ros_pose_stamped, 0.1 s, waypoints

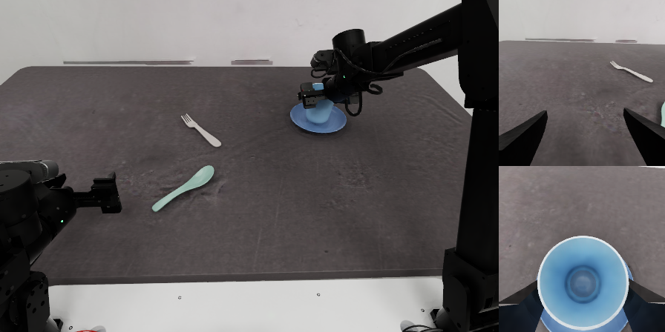R 527 -197 65, 69 14 -71, 19 -98 0, 71. L 230 283 83, 95 -5 -30, -3 -100 6, 88. Camera -157 16 470, 73 -4 -68, -3 -100 2
right_pose: {position: {x: 0.5273, y: -0.1967, z: 0.0648}, orientation: {x: -0.921, y: -0.090, z: -0.377, w: 0.037}}
right_gripper: {position: 0.0708}
left_pose: {position: {x: 0.2302, y: 0.2832, z: 0.0833}, orientation: {x: 0.805, y: 0.003, z: 0.592, w: 0.033}}
left_gripper: {position: 0.0878}

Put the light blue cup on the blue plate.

right_pose: {position: {x: 0.5288, y: -0.1969, z: 0.0594}, orientation: {x: -0.922, y: -0.097, z: -0.373, w: 0.036}}
right_gripper: {position: 0.0588}
left_pose: {position: {x: 0.2302, y: 0.2833, z: 0.0833}, orientation: {x: 0.805, y: 0.003, z: 0.593, w: 0.032}}
